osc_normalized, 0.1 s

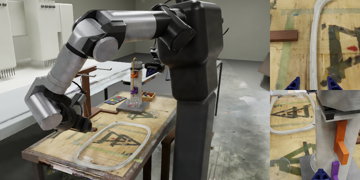R 272 -159 171, 1 95 -31, 100 -1 1, 0. L 258 356 61, 10 -81 -58, -99 -13 0, 33. Camera -344 993 497, 49 -82 -30, -86 -52 0

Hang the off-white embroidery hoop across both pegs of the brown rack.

[0.000, 0.000, 0.000, 0.000, 0.000, 0.000, 1.00, 0.004, -0.021, -0.017, 0.000, 0.000, 0.000, 0.35]
